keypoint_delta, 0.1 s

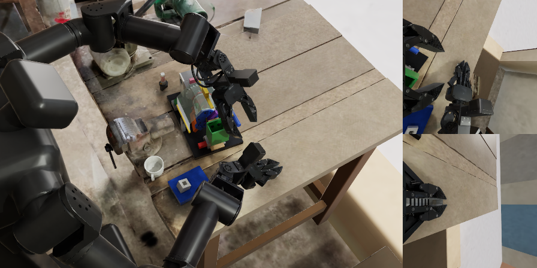R 245 1188 648, 76 51 41, 48 0 -88, 12. L 142 1074 718, 45 80 -41, -61 -6 -79, 76. Camera 1211, 0 84 55, 100 0 0

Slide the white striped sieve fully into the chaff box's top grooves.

R499494499506501490495501510 L500500500497500496502500503
